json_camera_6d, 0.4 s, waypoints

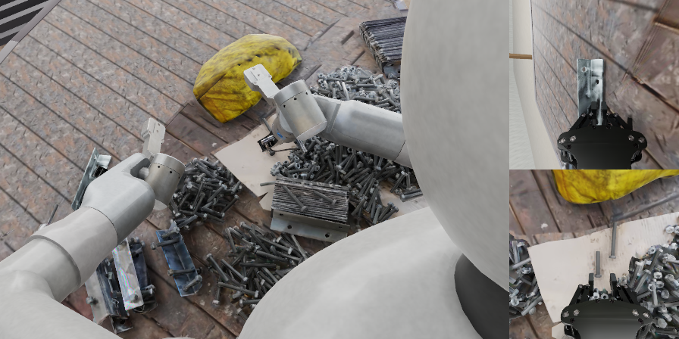R 43 -60 949, -13 14 98, 88 -45 18, 26. L -332 24 932, -66 1 75, 66 48 58, 7. Camera 811, 0 -56 -83
{"right": {"position": [0.043, -0.060, 0.949], "rotation": [-0.467, -0.882, 0.064, 0.875, -0.451, 0.176], "gripper": 0.026}, "left": {"position": [-0.332, 0.024, 0.932], "rotation": [0.354, -0.878, 0.322, 0.662, 0.478, 0.577], "gripper": 0.007}}

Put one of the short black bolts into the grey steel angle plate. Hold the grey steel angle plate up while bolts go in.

{"right": {"position": [0.043, -0.060, 0.949], "rotation": [-0.467, -0.882, 0.064, 0.875, -0.451, 0.174], "gripper": 0.025}, "left": {"position": [-0.326, 0.003, 0.923], "rotation": [0.281, -0.921, 0.269, 0.841, 0.372, 0.394], "gripper": 0.007}}
